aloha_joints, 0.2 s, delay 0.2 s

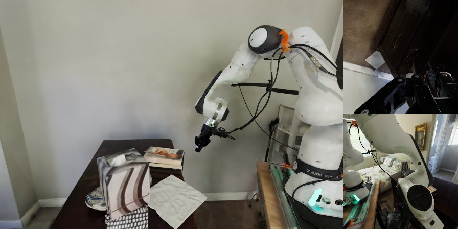R joints -47 35 13 -127 48 162 -50, 467 -278 19, 30 22 -93, 47 81 35, 17. Camera 294 672 513, 34 -90 -27, -93 -36 4
[-0.824, 0.602, 0.232, -2.208, 0.836, 2.825, -0.865, 0.20]

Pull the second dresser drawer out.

[-1.024, 0.895, 0.373, -1.972, 0.997, 2.797, -1.041, 0.20]
